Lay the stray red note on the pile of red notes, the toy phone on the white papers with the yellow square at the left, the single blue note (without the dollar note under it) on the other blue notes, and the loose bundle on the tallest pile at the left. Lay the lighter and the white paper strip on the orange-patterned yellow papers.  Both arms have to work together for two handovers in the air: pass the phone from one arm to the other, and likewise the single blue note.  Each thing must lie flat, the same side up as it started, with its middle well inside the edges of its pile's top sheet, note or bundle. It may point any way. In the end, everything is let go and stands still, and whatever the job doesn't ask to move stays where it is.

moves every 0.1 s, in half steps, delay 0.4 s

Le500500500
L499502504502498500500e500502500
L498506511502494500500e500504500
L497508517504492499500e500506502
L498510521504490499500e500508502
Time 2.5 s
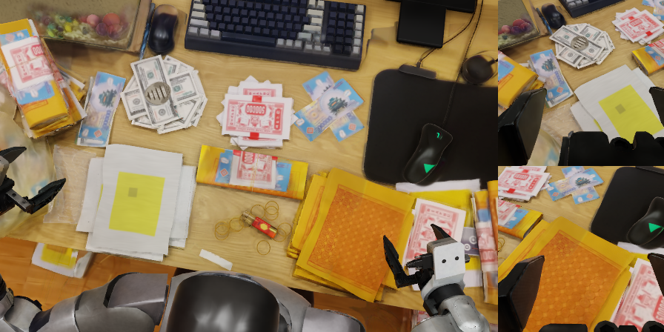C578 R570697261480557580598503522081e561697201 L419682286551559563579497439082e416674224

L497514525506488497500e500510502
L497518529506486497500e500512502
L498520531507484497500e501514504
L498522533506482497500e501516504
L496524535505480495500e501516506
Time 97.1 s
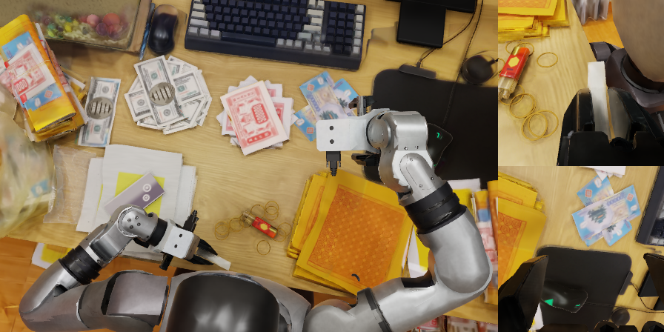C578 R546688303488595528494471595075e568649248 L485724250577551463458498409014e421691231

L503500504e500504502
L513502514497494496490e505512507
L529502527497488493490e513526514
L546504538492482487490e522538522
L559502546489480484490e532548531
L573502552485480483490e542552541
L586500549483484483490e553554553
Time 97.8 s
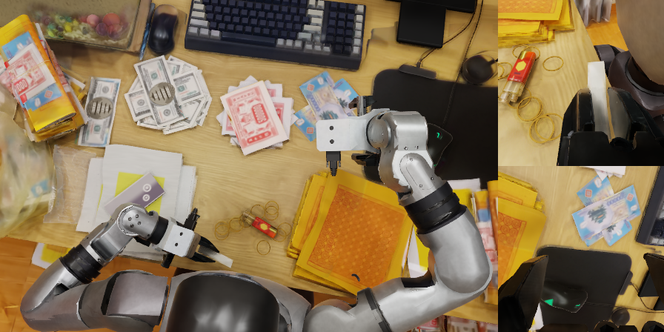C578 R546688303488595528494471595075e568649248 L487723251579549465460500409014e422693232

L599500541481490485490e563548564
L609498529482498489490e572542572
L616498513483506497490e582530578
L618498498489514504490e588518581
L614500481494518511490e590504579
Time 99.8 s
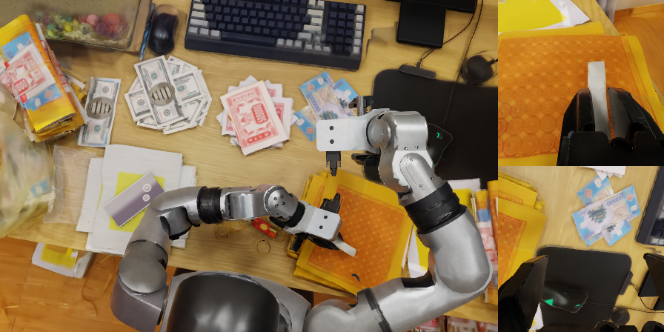C578 R546688303488595528494471595075e568649248 L545723257575551457452496412014e468702270

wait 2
L500520500
L500542500
L500546498
L500538498
L499518496
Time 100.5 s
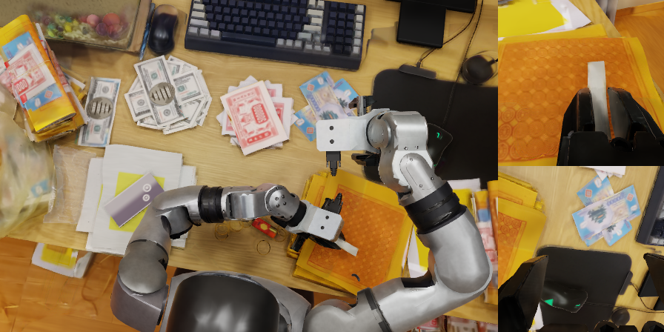C578 R546688303488595528494471595075e568649248 L546723257575552458452499412014e468702270

L499510496
L499504494498500500516
L499504496498500500516
L499502494498500500512
L499502494
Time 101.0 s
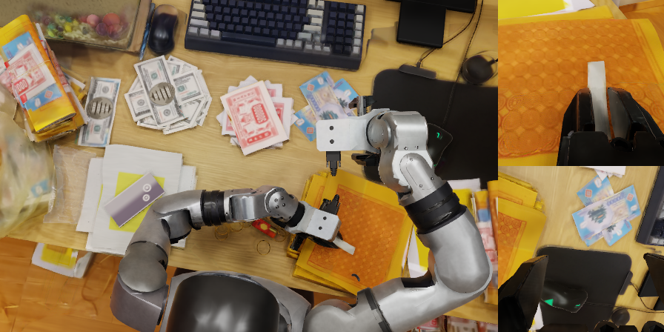C578 R546688303488595528494471595075e568649248 L546729258575552459452499412014e468704268

L499502496
hold
hold
L498484500
L496468501
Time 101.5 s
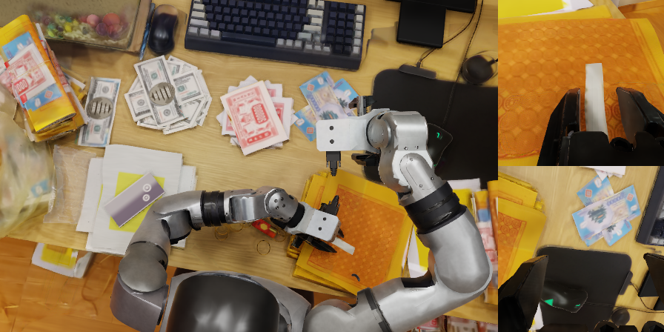C578 R546688303488595528494471595075e568649248 L546730257575552459452499412028e468704268

L493446505498500500514
L488434512500498500514
L490454510500498500508
L495478507
L499492506
L499494508
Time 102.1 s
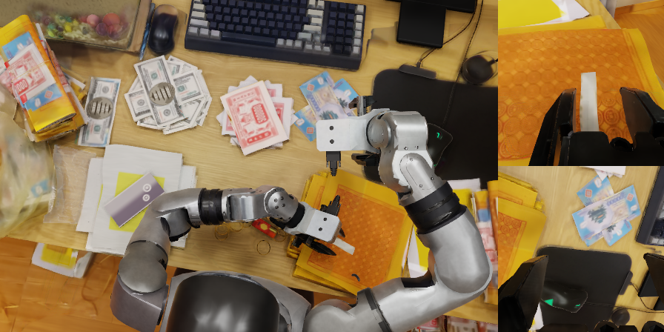C578 R546688303488595528494471595075e568649248 L545724257574552458451498413037e467703269

L501494508
L501496508
L501498506
L501500504
hold
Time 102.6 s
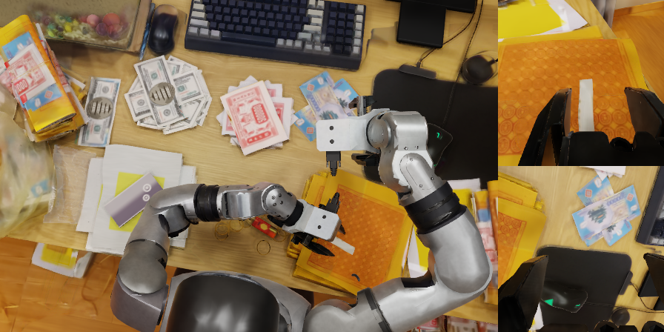C578 R546688303488595528494471595075e568649248 L544720257574552457451498413041e467701271

hold
hold
hold
L494500503e494498501
L484506511500502500500e480498504
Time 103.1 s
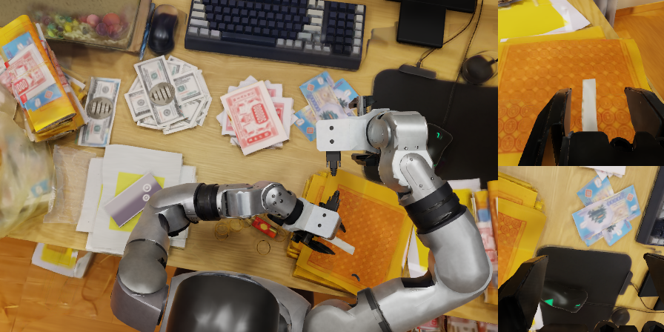C578 R546688303488595528494471595075e568649248 L544720258575552458452498412041e466701271

L465512519498504498500e463494507
L447516522498508498500e445492508
L429520523496508499500e430486505
L416520520495510497500e423482500
L406514518495512497500e416476495
L401508512497512496500e419470489
L402502508497512496500e424466486
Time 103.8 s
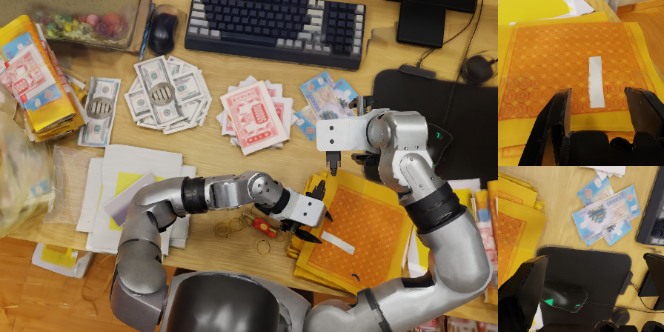C578 R546688303488595528494471595075e568649248 L537722264574552458452499412041e459699272

L409498501497512496500e434464482
L420494497498510498500e446466482
L436496496498506498500e458472483
L460496491498506498500e473484487
L480498491e488494492
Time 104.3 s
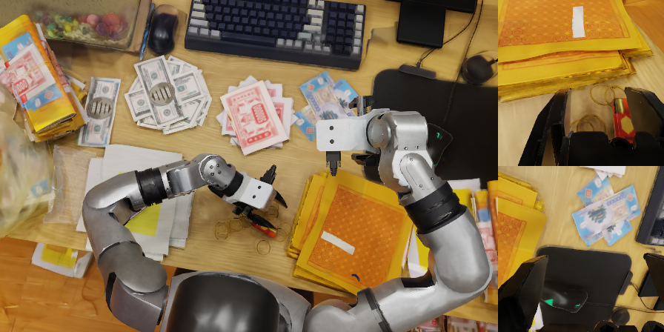C578 R546688303488595528494471595075e568649248 L515725270572552455448499415041e442693271

L493502493
L495502497
L495502497
L495502497
L495502497
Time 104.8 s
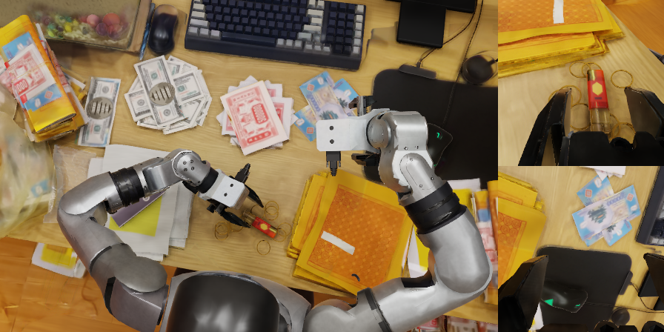C578 R546688303488595528494471595075e568649248 L505724270571551452444500417041e434688269

hold
hold
hold
hold
L505518495
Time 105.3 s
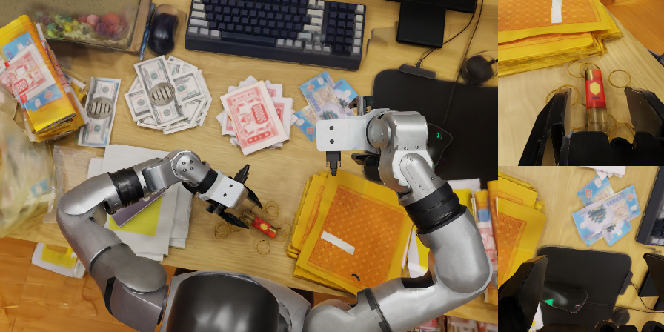C578 R546688303488595528494471595075e568649248 L505724269571551451444499417041e434688268

L511534492
L513548492
L511550492
L505542495
L502536498
L500522498
L502512498
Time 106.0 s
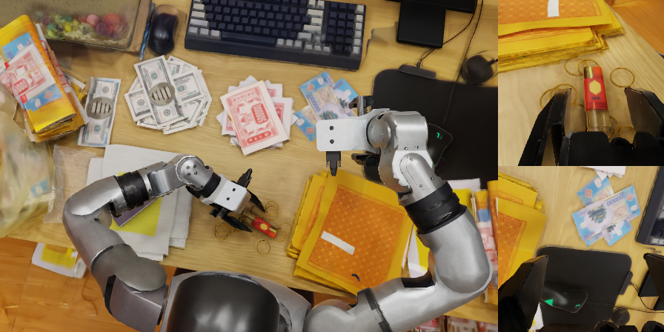C578 R546688303488595528494471595075e568649248 L506729268571550451444498417041e436691268

L499506496500500502467
L499506496500500502467
L499506496500500502480
L499506496500500502488
L500504498500502502488
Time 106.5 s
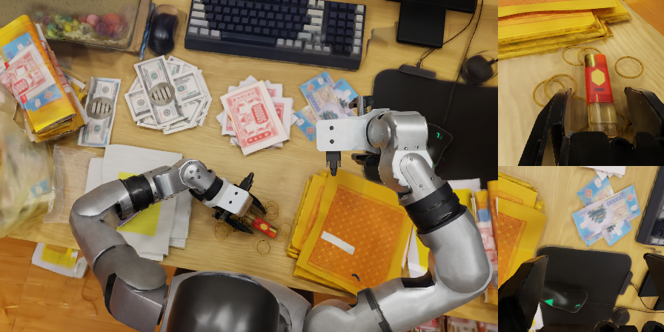C578 R546688303488595528494471595075e568649248 L507734268571551451444499417035e437694267

L500504498500502502488
L498494498
L498484500
L500464500
L502446502
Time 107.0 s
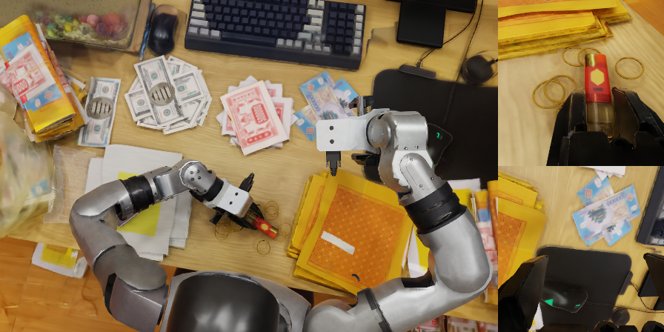C578 R546688303488595528494471595075e568649248 L507734267571551451444499417021e437693267

L506434501
L507432503
L506452501
L506472501
L505486503
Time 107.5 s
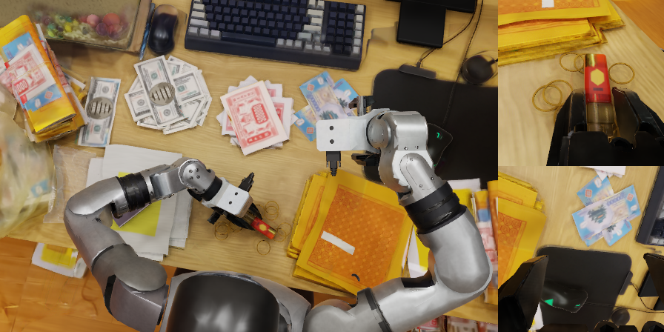C578 R546688303488595528494471595075e568649248 L506729267569553451444497418021e436691268

L503490506
L503490507
L503490507
L503492506
L503494504
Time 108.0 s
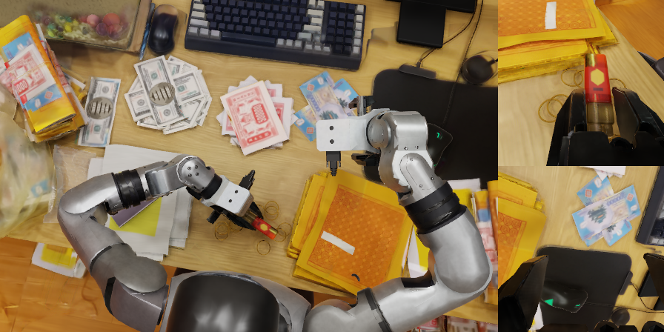C578 R546688303488595528494471595075e568649248 L506723266569552450443497418021e434687269

hold
hold
hold
hold
L531496500500494500490
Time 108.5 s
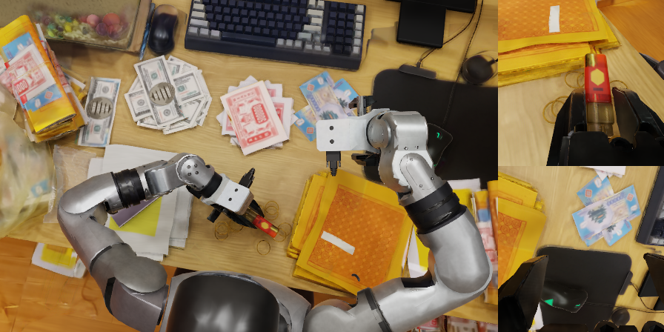C578 R546688303488595528494471595075e568649248 L507722267570551451444498417021e435687269

L559492501500490500490
L573492501498490500490
L573498501498490502490
L576502502499488504490
L572504503499486504490
L572506503499486504490
L576506504499488504490
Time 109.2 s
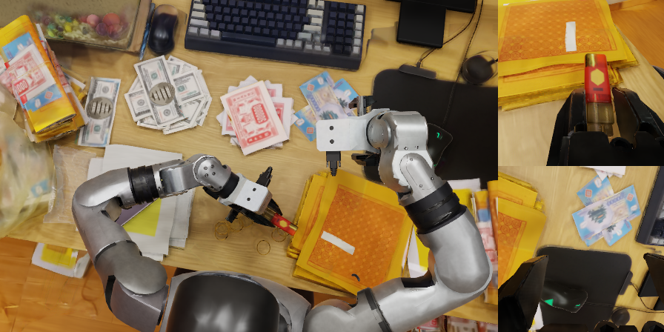C578 R546688303488595528494471595075e568649248 L517720268573550454447500415021e441689273

L576506504499488504490
L572512507499486504490
L574516507501486504490
L572518507501488504490
L552536509503492504490
